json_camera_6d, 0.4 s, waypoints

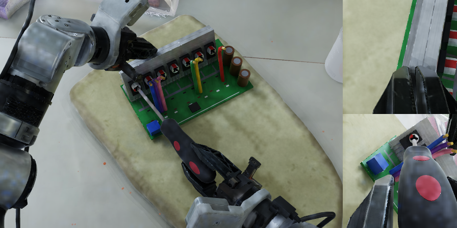R 29 57 566, -67 -57 48, 34 -80 -49, 26. L -33 -101 661, 62 -7 78, 65 59 -47, 0. Camera 682, 0 -40 -92
{"right": {"position": [0.029, 0.057, 0.566], "rotation": [-0.664, 0.164, -0.729, 0.338, -0.804, -0.489], "gripper": 0.026}, "left": {"position": [-0.033, -0.101, 0.661], "rotation": [0.433, -0.801, -0.414, 0.652, 0.595, -0.470], "gripper": 0.000}}

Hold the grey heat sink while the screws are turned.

{"right": {"position": [0.028, 0.056, 0.565], "rotation": [-0.293, -0.313, -0.903, 0.743, -0.669, -0.009], "gripper": 0.015}, "left": {"position": [-0.038, -0.077, 0.679], "rotation": [0.444, -0.835, -0.326, 0.666, 0.550, -0.503], "gripper": 0.000}}
